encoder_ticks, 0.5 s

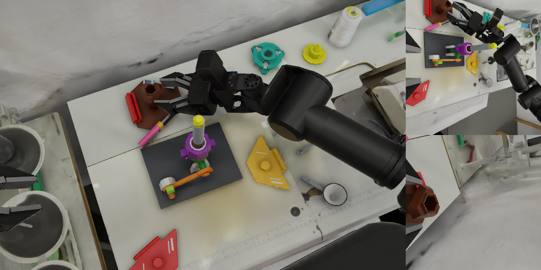R joints -21 -27 38 -88 -24 14 24, 518 -17 75, 52 78 -35, 83 -56 0, 48. L joints 43 87 54 -130 51 28 -70, 318 223 334, -6 -71 -70, -100 9 0, 32. Camera 148 47 799, 32 -14 -94, -39 -92 0
1806,1743,2478,1048,1779,2213,2326,48,2532,3042,2660,569,2623,2361,1248,32

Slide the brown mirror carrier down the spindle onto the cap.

1797,1769,2487,1100,1792,2176,2331,48,2532,3042,2660,569,2623,2361,1248,33
